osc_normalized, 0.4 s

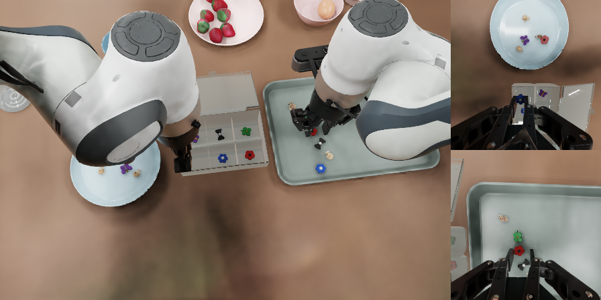R 413 -157 24, 0 0 -100, 3 -100 0, 35. L 373 124 93, 2 0 -100, 100 0 2, 18. Camera 110 74 750, 36 -4 -93, -13 -99 -1

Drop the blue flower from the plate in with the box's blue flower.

[0.000, 0.002, -0.001, 0.000, 0.000, 0.000, 0.20, 0.003, -0.255, -0.056, 0.003, 0.002, 0.001, 0.99]
